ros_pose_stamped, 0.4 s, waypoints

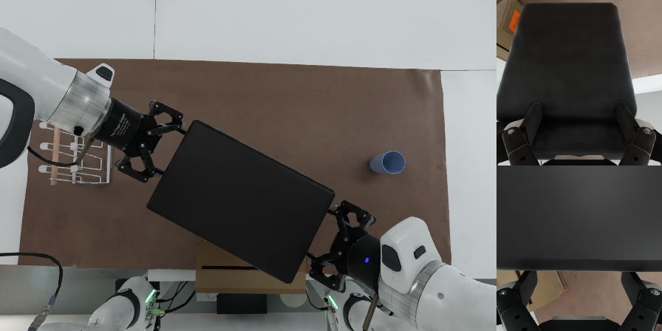R 349 -148 394, 22 46 -86, 90 -44 -1, 88. L 494 127 394, -30 -62 -72, 89 -45 1, 88. Camera 434 -13 878, 9 0 -100, 2 -100 0
right_pose: {position: {x: 0.3489, y: -0.1480, z: 0.3936}, orientation: {x: -0.819, y: -0.510, z: -0.220, w: 0.142}}
right_gripper: {position: 0.0884}
left_pose: {position: {x: 0.4937, y: 0.1271, z: 0.3937}, orientation: {x: 0.792, y: 0.485, z: -0.313, w: 0.200}}
left_gripper: {position: 0.0881}

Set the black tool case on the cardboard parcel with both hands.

right_pose: {position: {x: 0.3188, y: -0.1320, z: 0.4289}, orientation: {x: -0.797, y: -0.522, z: -0.261, w: 0.156}}
left_pose: {position: {x: 0.4301, y: 0.1035, z: 0.4149}, orientation: {x: 0.777, y: 0.492, z: -0.329, w: 0.215}}
left_gripper: {position: 0.0879}
